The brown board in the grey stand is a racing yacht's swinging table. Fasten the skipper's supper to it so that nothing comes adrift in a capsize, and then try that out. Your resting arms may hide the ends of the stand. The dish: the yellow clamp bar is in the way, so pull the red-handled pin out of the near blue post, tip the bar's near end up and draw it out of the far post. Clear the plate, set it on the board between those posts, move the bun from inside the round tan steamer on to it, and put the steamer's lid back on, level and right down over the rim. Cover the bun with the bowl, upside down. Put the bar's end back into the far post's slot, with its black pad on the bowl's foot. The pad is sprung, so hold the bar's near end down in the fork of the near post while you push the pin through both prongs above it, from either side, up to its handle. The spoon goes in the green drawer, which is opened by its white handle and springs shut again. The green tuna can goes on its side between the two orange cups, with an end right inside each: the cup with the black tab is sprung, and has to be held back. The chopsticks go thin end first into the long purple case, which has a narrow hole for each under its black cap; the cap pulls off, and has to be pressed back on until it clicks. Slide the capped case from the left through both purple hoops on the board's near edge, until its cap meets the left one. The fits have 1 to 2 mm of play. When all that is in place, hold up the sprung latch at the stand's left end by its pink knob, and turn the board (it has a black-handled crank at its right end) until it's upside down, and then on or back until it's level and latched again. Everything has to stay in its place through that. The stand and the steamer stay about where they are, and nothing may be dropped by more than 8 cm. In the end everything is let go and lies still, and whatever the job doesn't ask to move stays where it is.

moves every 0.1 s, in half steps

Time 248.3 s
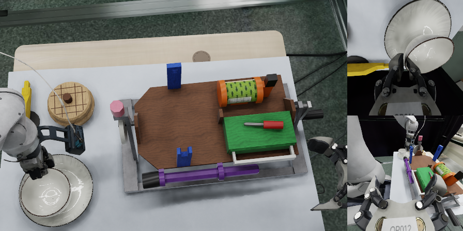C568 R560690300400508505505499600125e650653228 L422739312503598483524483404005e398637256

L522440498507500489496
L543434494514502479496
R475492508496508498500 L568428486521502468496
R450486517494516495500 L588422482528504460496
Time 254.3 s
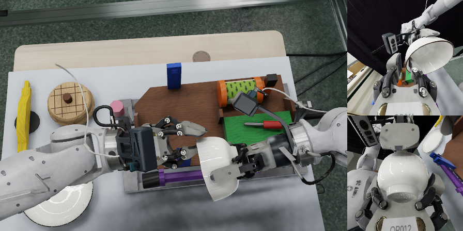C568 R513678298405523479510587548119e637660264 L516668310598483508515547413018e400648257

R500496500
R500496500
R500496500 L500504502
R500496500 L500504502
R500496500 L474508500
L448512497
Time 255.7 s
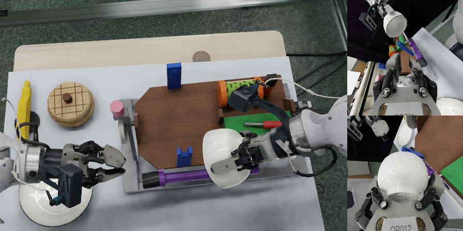C568 R522691307422561492547568557119e636655267 L475693303597523503486568428019e389641237

R537546540517506451490 L396566490521500534500e488498455
R540540542517504449490 L397566488519502534500
R550528543513500449490 L399564489519500532500
R556520541511496451490e466472539 L397566486521500532500
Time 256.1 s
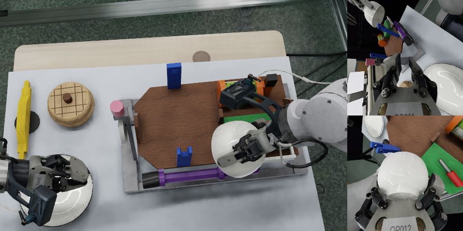C568 R532700315450587500568539562119e631648274 L454707300589546506467573440019e387640228

R564506544507494450490e462464537 L395568484521502534500
R568496542503490450490 L397568482519502534500
R572488547505490450490 L397568484519502534500
R572488543502490452490 L397570482519500534500
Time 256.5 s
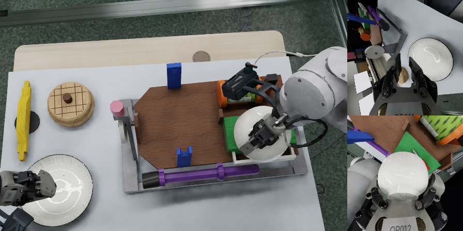C568 R547699323484599500572512569119e623640280 L433721297575565513446570453019e386639222

R553490531501492464490e463424513 L397568482519500534500
R538492524500496476490e472432503 L397568480519502534500
R523496514501498488490 L405562483517502530500
R511498509 L415556482514500525500
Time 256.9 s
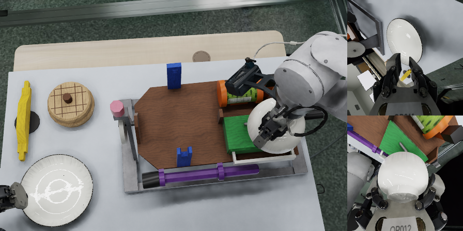C568 R553698326499600499570502571119e618629281 L414734294558578522430562465019e386638218

R504500504 L439540486510500519500
Re490466495 L459526488505500513500
Re490466495 L480514494501500506500
R509500507 L492506495
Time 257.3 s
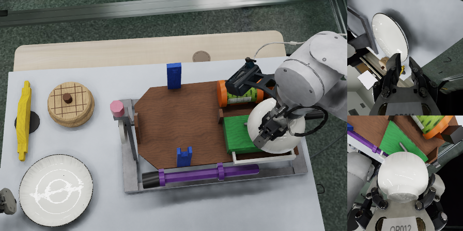C568 R553698326498600499570502571119e617625281 L407738292552582525425558467019e386638216

R504500504 L498502498
hold
L496502498
L496502498
L496502498
L496502498
L496502498
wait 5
L513522507
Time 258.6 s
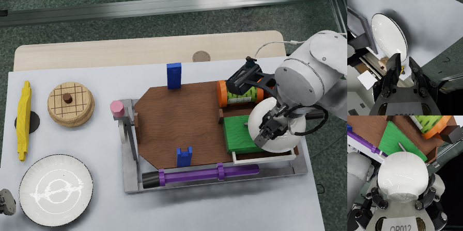C568 R553698327499600500570501571119e617625281 L407739292552582525425557467019e386638217

L527542515
L531542509
L522530506
L516522505
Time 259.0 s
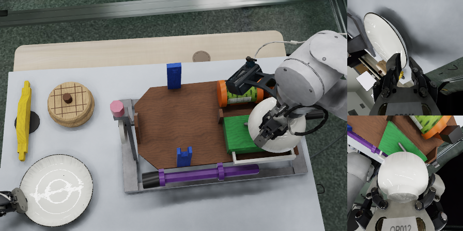C568 R553698327499600500570501571119e617625281 L411747294552582525425557467019e386641222

L516520505
L510512503
L506504501
hold
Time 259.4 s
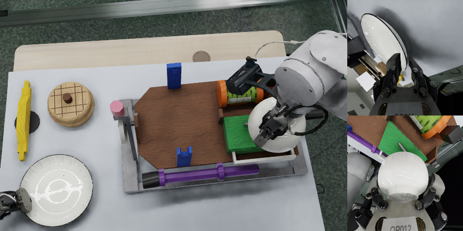C568 R553698327499600500570501571119e617625281 L412749295552582525425557467019e386641224

hold
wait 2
L502500502502500498481
L502500502502500498481
L500500500500500500491
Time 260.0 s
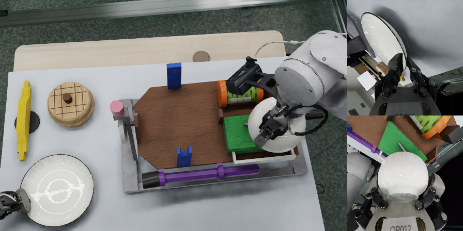C568 R553698327499600500570501571119e617625281 L413749295552581525425558467009e386641223

L500500500500500500492
L500500500500500500492
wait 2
L502480500
L502460502
L517430516505494490492
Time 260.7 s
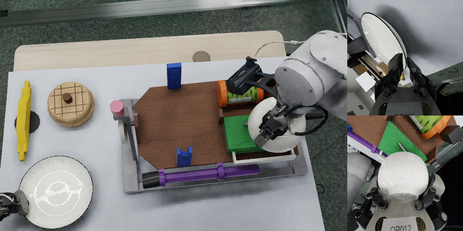C568 R553698327499600500570501571119e617625281 L413744294553581525426558465009e386640220

L534412527512488483492
L547400530514486475492
L555392531515484471492
L557388533515482471492
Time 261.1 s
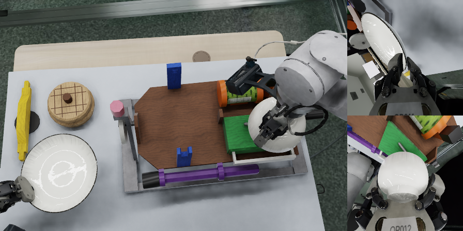C568 R553698327499600500570501571119e617625281 L423725299562569537443573462009e386636211

L559388534515482471492
L559388534515484471492
L559388532517484471492
L559386532517482471492
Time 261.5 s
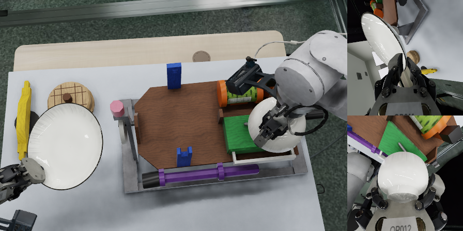C568 R553698327499600500570501571119e617625281 L434703305569550552465586463009e387634203

L560388528515482469492
L562394528513484473492
L564400526510484479492e505488484
L574414525507486487492e502488496
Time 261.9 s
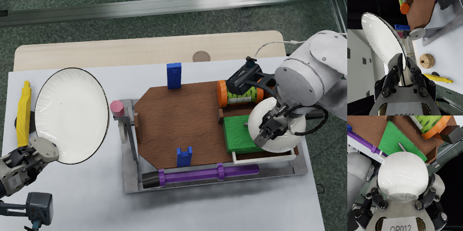C568 R553698327499600500570501571119e617625281 L446683312568534565486593466009e388633199

L580434521500488496492
L591456518493490505492
L601464519491492513492
L613482518486494523492
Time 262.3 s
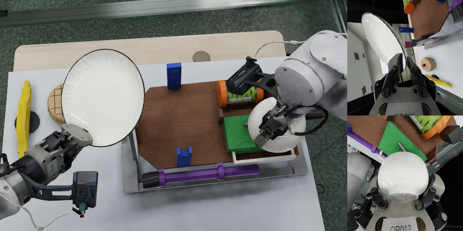C568 R553698327499600500570501571119e617625281 L463678316557545569484588455009e387634207

L619496517481496532492
L601498511483500527492
L579492511490502521492
L561500514490498521492
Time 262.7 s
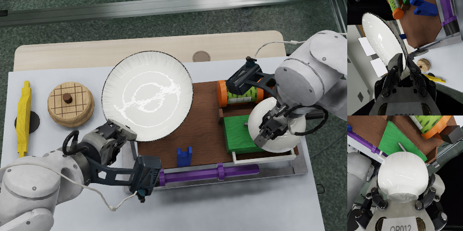C568 R553698327499600500570501571119e617625281 L480682318544565562470576442009e389636233

L563500514490500519492
L569510516486498521492
L573520519484496523492
L549534513493500515492e549516581
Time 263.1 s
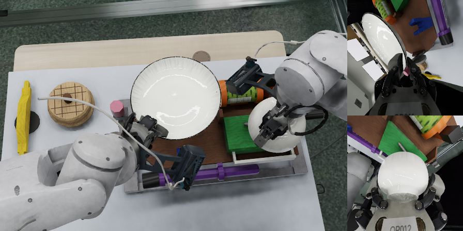C568 R553698327499600500570501571119e617625281 L493687320532578555461563433009e398636256

L519542510e518530528
L500544504
L502536502
L502516502
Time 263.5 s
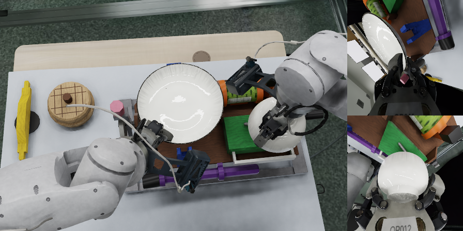C568 R553698327499600500570501571119e617625281 L494695321530578554459562433009e400641259

hold
L502494504
L502494504
L502494504
L502494504
L500496502
hold
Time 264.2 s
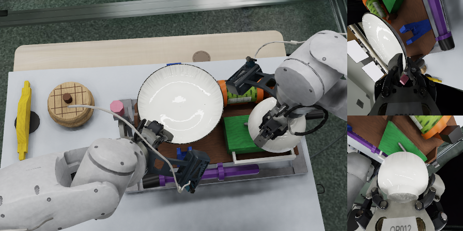C568 R553698327499600500570501571119e617625281 L494695321531578554460563433009e400641260

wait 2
L498506502496500502492
L496514504492500503492
L498518504
L500520500
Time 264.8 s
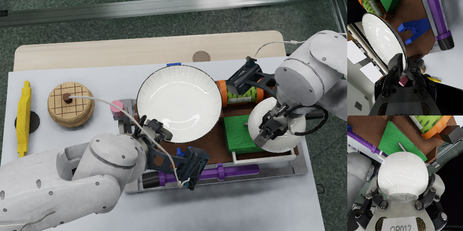C568 R553698327499600500570501571119e617625281 L494697322530580552459560431009e401641260

L500536498
L500550498
L498562496
L496566496
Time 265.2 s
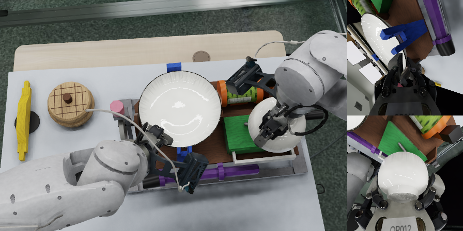C568 R553698327499600500570501571119e617625281 L494706322530580553459561432009e402645261

L496564496
L498564496
L498548496
L498532496
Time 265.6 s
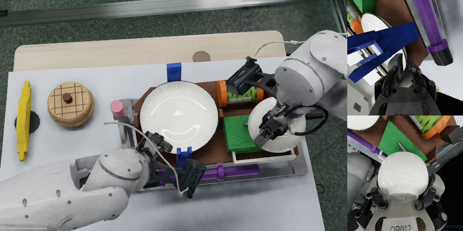C568 R553698327499600500570501571119e617625281 L494716322530580552459560431009e402649261

L500520498
L500518498
L500512498
L500508498
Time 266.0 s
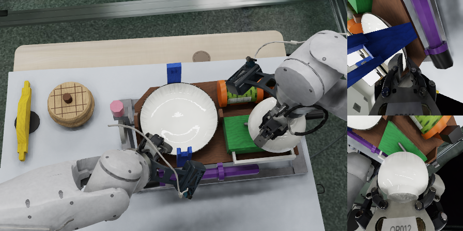C568 R553698327499600500570501571119e617625281 L494718322530580552459560431009e403650261

L500504498
L500504496
L500504498
L500504498
hold
L500502498
L500502498
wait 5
L500502498500500500514
L500502498500500500511
L500502498500500500508
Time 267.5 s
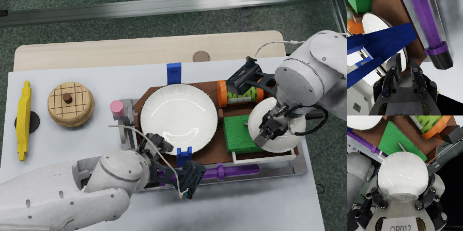C568 R553698327499600500570501571119e617625281 L494718322530580552459560431018e403650261

hold
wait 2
L493484489
L488468479
L486448481
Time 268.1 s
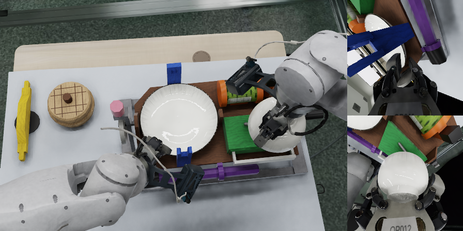C568 R553698327499600500570501571119e617625281 L492715319530580551459559431018e401648259

L488438483
L470440493494490495500
L450446497487480493500
L423458505479470490500
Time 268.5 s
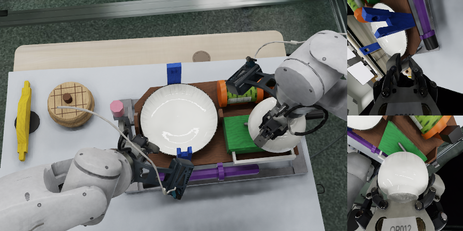C568 R553698327499600500570501571119e617625281 L485705316528584547469554422018e396643252

L409468508473464485500
L398476513471460483500
L398478515471458483500
L405486523473456485500
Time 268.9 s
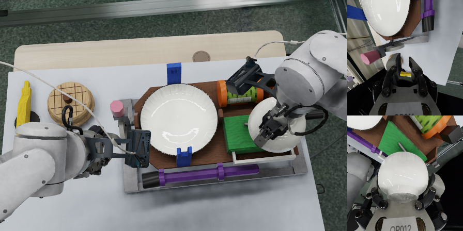C568 R553698327499600500570501571119e617625281 L466701317527590534499536407018e391638242

L411492530475456488500
L420504541477456486500
L423514549481454486500
L432530558485450489500
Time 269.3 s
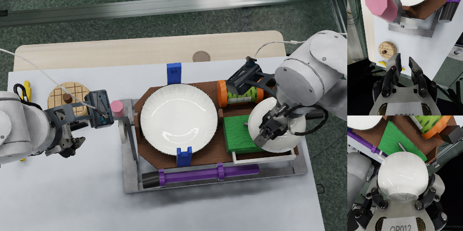C568 R553698327499600500570501571119e617625281 L450703325526592529533520408018e390638241

L442542565485450491500
L451552574487450491500e520532544
L454558584491446491500e525538551
L460562585491446489500
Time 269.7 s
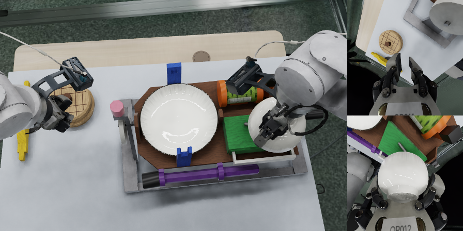C568 R553698327499600500570501571119e617625281 L439713341521593531567509426018e395644250

L458562586491448491500
L460556581491452493500
L465552571493456493500
L475538550494468495500
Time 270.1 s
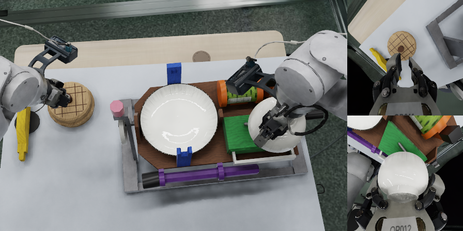C568 R553698327499600500570501571119e617625281 L433723355516594531586502449018e402649260

L483526533496480498500
L492510517498490498500
L495502506
hold
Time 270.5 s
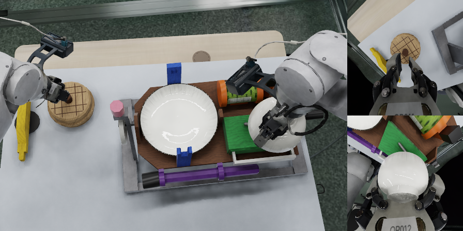C568 R553698327499600500570501571119e617625281 L431727359514594531590500457018e405651264

hold
hold
L500518502487500507521
L500536502473502514521
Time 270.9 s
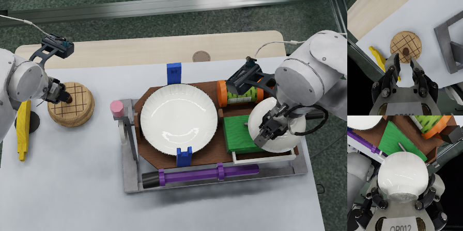C568 R553698327499600500570501571119e617625281 L430730358511596524590500457031e408651267

L505538507475502514513
L499534510481498510500
L497532508489498505500
L499530508
